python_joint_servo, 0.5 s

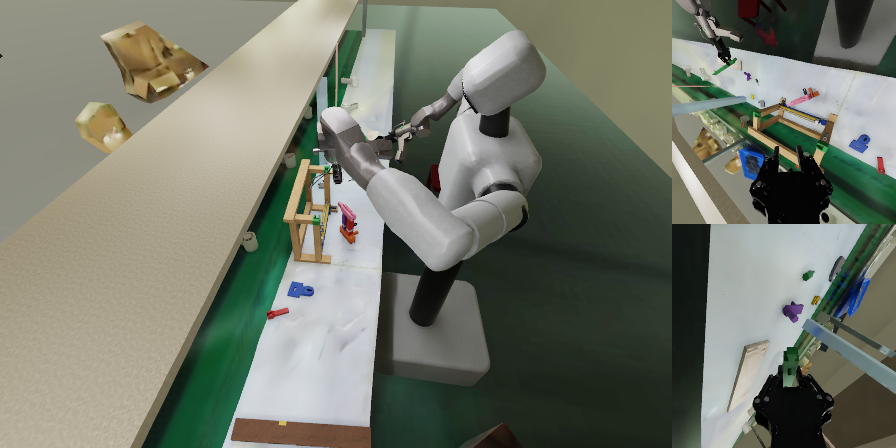R joints 40 114 -96 -113 -25 16 -14, 317 -553 103, 79 -17 -59, 60 39 70, 22. L joints -119 46 103 -96 -28 -29 -66, 411 58 361, 7 -54 -84, -23 81 -54, 31. Camera 303 798 906, 10 -70 -71, -99 -15 0
right.servo_j([0.706, 1.992, -1.684, -1.976, -0.442, 0.284, -0.236])
right.gripper.move(0.022)
left.servo_j([-2.083, 0.811, 1.797, -1.679, -0.480, -0.500, -1.153])
left.gripper.move(0.031)

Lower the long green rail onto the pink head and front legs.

right.servo_j([0.595, 2.118, -1.615, -2.022, -0.785, 0.019, -0.608])
right.gripper.move(0.000)
left.servo_j([-2.147, 0.801, 1.875, -1.662, -0.535, -0.503, -1.139])
